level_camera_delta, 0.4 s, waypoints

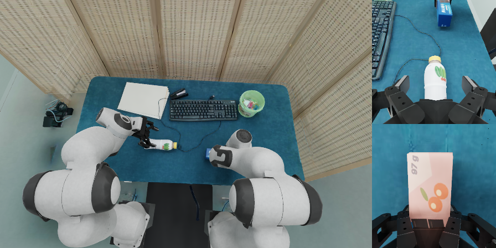R 265 1138 285, -1 100 -1, -5 -1 -100, 49. L -146 1039 356, 68 73 -8, -8 -3 -100, 85. Camera 1181, 2 92 39, 100 -2 0

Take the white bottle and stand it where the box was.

R500499506501500499536 L508498491506499543501
